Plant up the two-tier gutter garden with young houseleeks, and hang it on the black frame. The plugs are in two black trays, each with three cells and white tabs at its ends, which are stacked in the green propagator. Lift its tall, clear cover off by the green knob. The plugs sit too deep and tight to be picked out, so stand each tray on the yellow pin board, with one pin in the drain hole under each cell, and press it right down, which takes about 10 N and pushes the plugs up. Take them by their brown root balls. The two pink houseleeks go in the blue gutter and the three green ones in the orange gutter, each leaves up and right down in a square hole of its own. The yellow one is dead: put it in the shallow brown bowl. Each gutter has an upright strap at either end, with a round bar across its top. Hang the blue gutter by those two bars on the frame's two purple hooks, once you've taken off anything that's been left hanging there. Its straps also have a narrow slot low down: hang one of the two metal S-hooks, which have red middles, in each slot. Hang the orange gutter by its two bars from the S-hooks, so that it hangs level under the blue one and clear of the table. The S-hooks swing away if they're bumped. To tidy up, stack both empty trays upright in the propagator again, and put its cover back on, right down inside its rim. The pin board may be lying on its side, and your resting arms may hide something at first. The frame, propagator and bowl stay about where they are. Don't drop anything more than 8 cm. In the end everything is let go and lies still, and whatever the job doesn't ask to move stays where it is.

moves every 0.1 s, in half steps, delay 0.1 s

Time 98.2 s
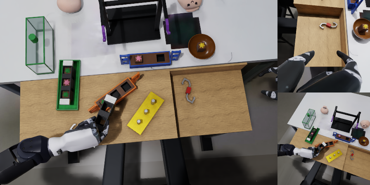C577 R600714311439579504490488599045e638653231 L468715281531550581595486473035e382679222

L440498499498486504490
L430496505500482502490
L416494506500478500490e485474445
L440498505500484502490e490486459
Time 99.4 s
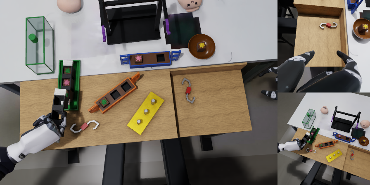C577 R600714311439579504490488599045e638653231 L433712285504548587599486504035e377668203

L444514495494486502490
L434502505498482500490
L417498510502478502490
L446498505502486502490
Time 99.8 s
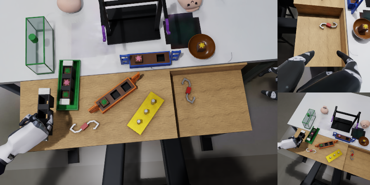C577 R600714311439579504490488599045e638653231 L424714285496551586598485513035e376667200

L451506512500486502490e501512486
L445512523500482500490e500526490
L433532525498476500490
L449552530494478498490
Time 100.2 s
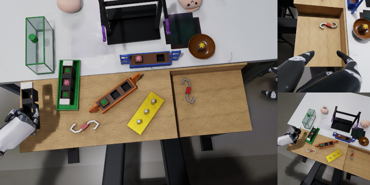C577 R600714311439579504490488599045e638653231 L410714290483548586596487526035e376668198

L464550544498480498490
L475546553502482496490
L487546555502484496490e515582525
L495550558502486498490e521586527
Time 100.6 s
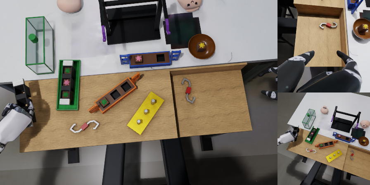C577 R600714311439579504490488599045e638653231 L402723295473550582592487538035e377676200

L499556554502486494490
L504542534500492494490
L507532528500494496490
L501528528
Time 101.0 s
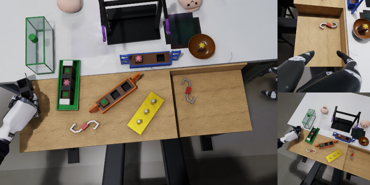C577 R600714311439579504490488599045e638653231 L401734304466551579588487546035e381690205

L497530528502494500490
L501524524e519544513
L505520516e518540505
L506522506
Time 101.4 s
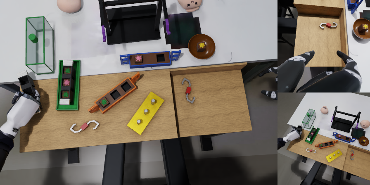C577 R600714311439579504490488599045e638653231 L400739309463550578587488549035e384697209

L506524498
L504516498
L502512500
L502512502
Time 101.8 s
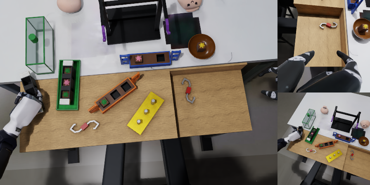C577 R600714311439579504490488599045e638653231 L400743309463550578586487549035e386701209

L500512502
L500504502e508516496
Le506514496
L502506498
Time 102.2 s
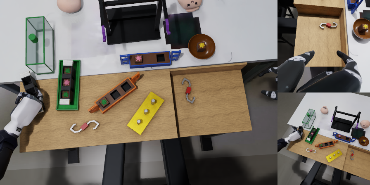C577 R600714311439579504490488599045e638653231 L400744310463549579587487548035e387702209

L502504498
hold
hold
L502502498500500498540
L502502498500500498540
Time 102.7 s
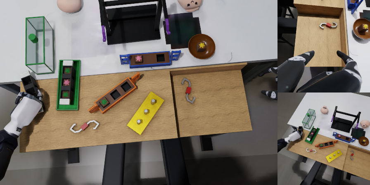C577 R600714311439579504490488599045e638653231 L400744310463549579586486549036e387703209

L502500500500500500536
L500498500500498500514
L498498502500498500507
hold
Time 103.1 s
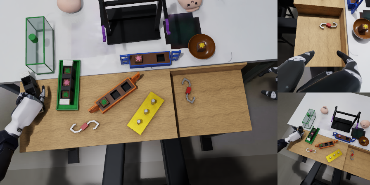C577 R600714311439579504490488599045e638653231 L401745309463550579586486549070e387704209

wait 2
L498486494
L499472486
L507460478498502500500
L509454476496504502500
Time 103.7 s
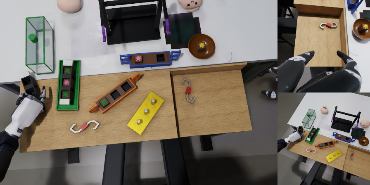C577 R600714311439579504490488599045e638653231 L402742308464550578586486549070e386702207

L527458489490512500500
L538464504486520497500
L549460520484524497500
L557456527482528495500
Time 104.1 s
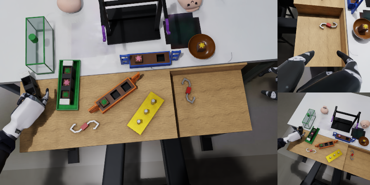C577 R600714311439579504490488599045e638653231 L408737306472559576590488542070e383695208

L563454533484530493500
L564456537486528493500
L564464539486528493500
L568472537486528491500e518464583
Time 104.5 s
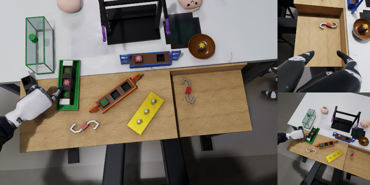C577 R600714311439579504490488599046e638653231 L419734309489572569596490526070e384690218

L547476532492518494500e511462563
L536468536498514498500
L537470532496514496500
L535480524494514496500
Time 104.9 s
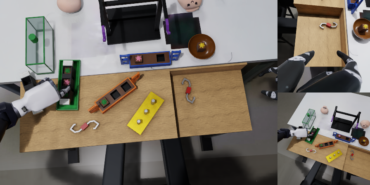C577 R600714311439579504490488599046e638653231 L428733312500578562598489515070e386685229

L523486525500510498500
L513492523504504498500
L509504514
L510514508e509484522
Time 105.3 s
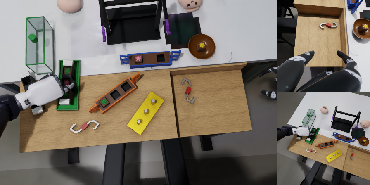C577 R600714311439579504490488599046e638653231 L431732316504579561599487510070e389682235

L508516506e509480524
L505502512
L507492518504502498500
L508498508
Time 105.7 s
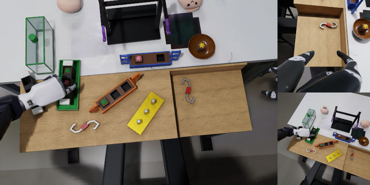C577 R600714311439579504490488599046e638653231 L431736316504580560599488510070e390680238

L508498504e505488512
L506498502e504486510
L504492504
L504488506
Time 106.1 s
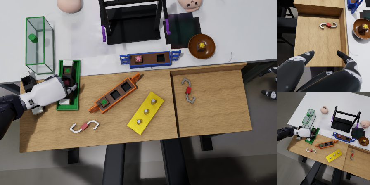C577 R600714311439579504490488599046e638653231 L432738316504581559599488510070e391680239

L502492504
hold
hold
hold
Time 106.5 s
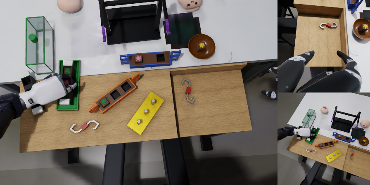C577 R600714311439579504490488599046e638653231 L432736317505580560599488509070e391679240

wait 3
L502514504
L504522508
L506522506
L506524502
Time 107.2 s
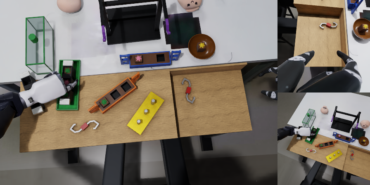C577 R600714311439579504490488599046e638653231 L432737318505579561599487510070e392680241

L504522502e513498519
L502522502e513496519
L504512508
L507504514
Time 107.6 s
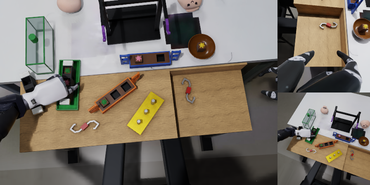C577 R600714311439579504490488599046e638653231 L431743317504581559599488510070e394681243

L506512508
L506510502
L504506500
L502504498
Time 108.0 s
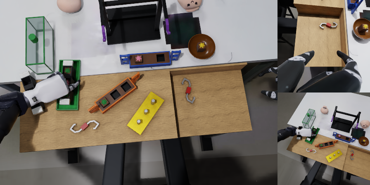C577 R600714311439579504490488599046e638653231 L432743320505580560599487509070e395682245

hold
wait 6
L504500502500500500460
L506500502500500500460
L506500502500502500460
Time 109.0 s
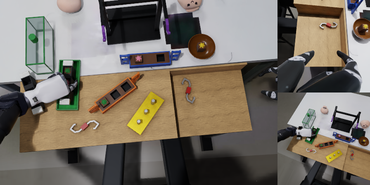C577 R600714311439579504490488599046e638653231 L433744320505580560599487509044e395682245

L504500502500500500468
L504500502500500500470
L502500500500500500470
L502500500500500500470
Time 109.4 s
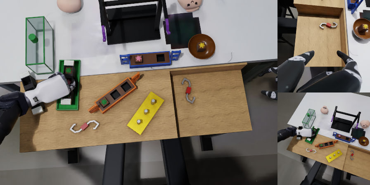C577 R600714311439579504490488599046e638653231 L433744320505580560599487509035e395682245

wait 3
L500474498
L498446496
L511430486502508500490
L515424483504514500490e482434493
L538416468504522500490e486426495
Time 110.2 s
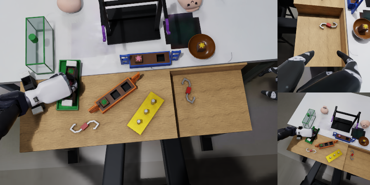C577 R600714311439579504490488599046e638653231 L437737317508581558599487505035e393677244

L556402461506528500490
L560406469508524498490
L551430474506520500490
L547446474504518500490e506450506
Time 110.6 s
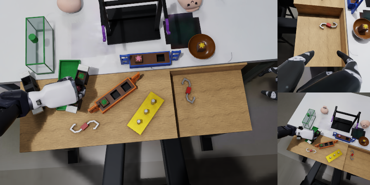C577 R600714311439579504490488599046e638653231 L448724309518581556598486488035e392666243

L531462485504512500490e508454510
L540466492506510500490
L561466491506512498490
L575476482502516498490
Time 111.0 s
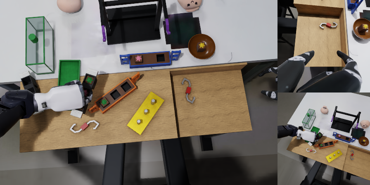C577 R600714311439579504490488599046e638653231 L456720304521581555597488479035e393660245

L557482487502512496490
L559490489502510498490e527480529
L565498489502510498490e532482536
L581494488502516500490
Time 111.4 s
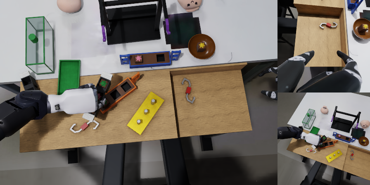C577 R600714311439579504490488599046e638653231 L467719301526581553595488473035e397658249

L562488495502510498490
L559494491502510498490
L567500489502510498490
L579502486502512498490
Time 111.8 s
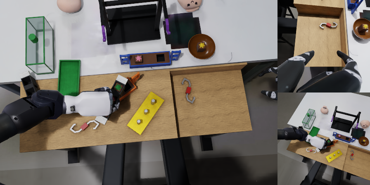C577 R600714311439579504490488599046e638653231 L478719299529581552593488466035e402658255

L561498487500510496490
L559498487500510496490e539494530
L565502489500510498490e544496534
L579500486502514500490
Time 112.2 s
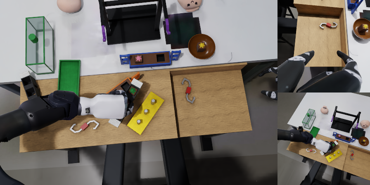C577 R600714311439579504490488599046e638653231 L490721296533580550591487461035e408659260

L563496487502512498490
L551502488500510498490
L544508492500506498490
L542510494500506498490
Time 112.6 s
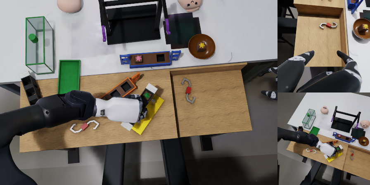C577 R600714311439579504490488599046e638653231 L501722293536580547588488454035e416660265

L532506496
L518512499
L508514502
L502516504
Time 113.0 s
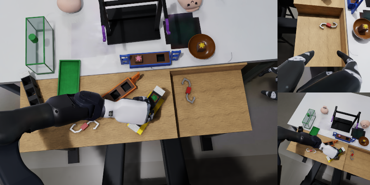C577 R600714311439579504490488599046e638653231 L506724292538580546587487452035e419662268

L500516504
L500516502
L500516502
L502514502
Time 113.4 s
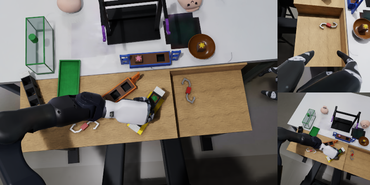C577 R600714311439579504490488599046e638653231 L506728292537580547587487452035e420665268

L500508502
hold
hold
L500496504
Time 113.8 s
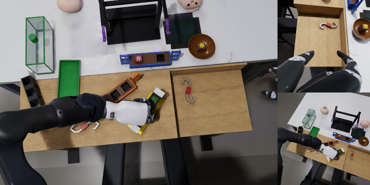C577 R600714311439579504490488599046e638653231 L506730292537581546587487452035e421666268

L500496504
hold
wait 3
L500502504498502496490
L498504508494502492490
